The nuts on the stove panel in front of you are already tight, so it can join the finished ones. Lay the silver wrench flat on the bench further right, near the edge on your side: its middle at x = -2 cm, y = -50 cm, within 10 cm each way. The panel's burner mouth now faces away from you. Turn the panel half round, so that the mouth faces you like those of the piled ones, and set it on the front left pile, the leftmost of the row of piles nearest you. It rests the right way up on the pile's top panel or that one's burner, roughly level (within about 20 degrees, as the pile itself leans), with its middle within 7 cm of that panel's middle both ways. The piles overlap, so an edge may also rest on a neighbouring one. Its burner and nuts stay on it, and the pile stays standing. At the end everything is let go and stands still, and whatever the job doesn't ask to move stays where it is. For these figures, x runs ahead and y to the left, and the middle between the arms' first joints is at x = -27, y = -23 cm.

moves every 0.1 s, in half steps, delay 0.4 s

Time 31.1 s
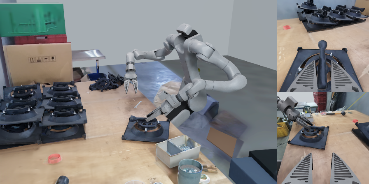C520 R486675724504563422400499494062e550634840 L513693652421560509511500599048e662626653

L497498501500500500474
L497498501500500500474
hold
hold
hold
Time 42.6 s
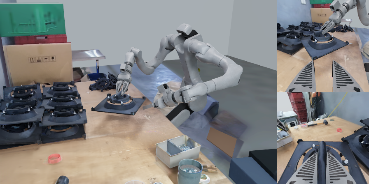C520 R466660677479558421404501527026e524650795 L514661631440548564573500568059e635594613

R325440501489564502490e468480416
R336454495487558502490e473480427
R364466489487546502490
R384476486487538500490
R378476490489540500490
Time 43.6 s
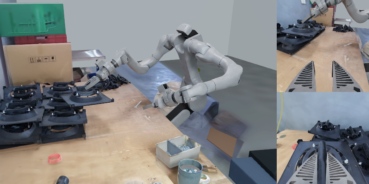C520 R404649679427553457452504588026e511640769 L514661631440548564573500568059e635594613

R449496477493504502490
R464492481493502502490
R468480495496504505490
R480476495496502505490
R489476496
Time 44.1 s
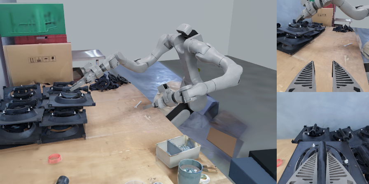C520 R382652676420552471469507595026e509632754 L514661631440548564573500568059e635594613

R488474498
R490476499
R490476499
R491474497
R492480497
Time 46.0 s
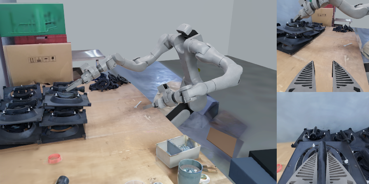C520 R376651674418548470470509595026e508630752 L514661631440548564573500568059e635594613

R506538502
R505534504
R500520506
R500516506
R501512504
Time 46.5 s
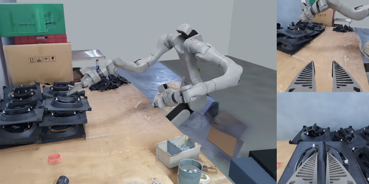C520 R376658674418548470470507595026e510632752 L514661631440548564573500568059e635594613

R501512504
R501512504
R501510504
R501508503
R501504503
hold
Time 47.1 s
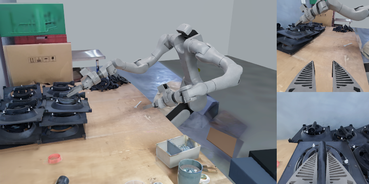C520 R377661674418549470470508595026e511633752 L514661631440548564573500568059e635594613

hold
hold
R499500502500500500526
R499500502500500500526
R502502501501500498522
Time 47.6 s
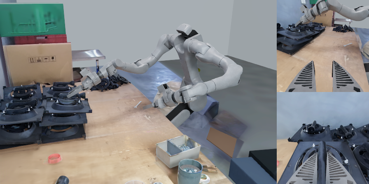C520 R377662674418549470470508595026e511633752 L514661631440548564573500568059e635594613

R504514501
R504514501
R504510499
R504506499
R503504499
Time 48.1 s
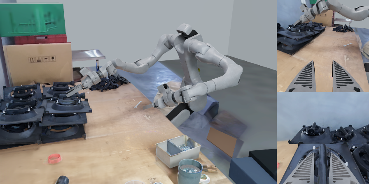C520 R376660675418548470471509595049e511633752 L514661631440548564573500568059e635594613

hold
R508494503
R517486506
R536470513500500500509
R550462520500500500509
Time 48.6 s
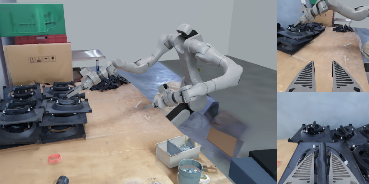C520 R377662675418550470471508595049e511633752 L514661631440548564573500568059e635594613

R558452523500500500508
R563450527e537522486
R562450522e542516472
R563458514
R545470512
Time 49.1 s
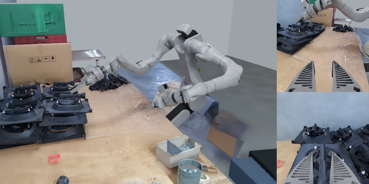C520 R384653678418549471471508595057e514636753 L514661631440548564573500568059e635594613

R530482506
R513496505e516502485
R506502500e513502488
R505506498
R502506501
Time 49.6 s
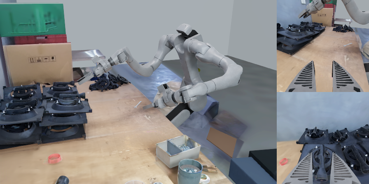C520 R396640683418549471471508595060e520638749 L514661631440548564573500568059e635594613

R502506501
R502506501
hold
hold
hold
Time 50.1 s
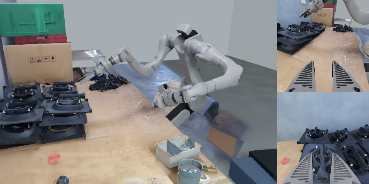C520 R397640683418549471471508595060e521638747 L514661631440548564573500568059e635594613

hold
hold
hold
hold
hold
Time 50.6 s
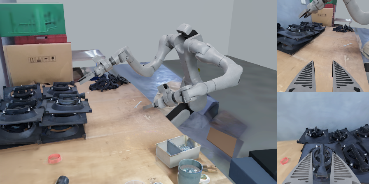C520 R397640683418549471471508595060e522638748 L514661631440548564573500568059e635594613

hold
hold
hold
hold
hold
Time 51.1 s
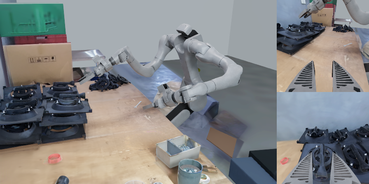C520 R397641683418549471471508595060e522638748 L514661631440548564573500568059e635594613

hold
hold
hold
hold
hold
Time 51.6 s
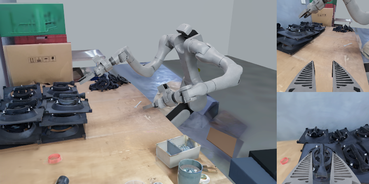C520 R397641683418549471471508595060e522638748 L514661631440548564573500568059e635594613

done
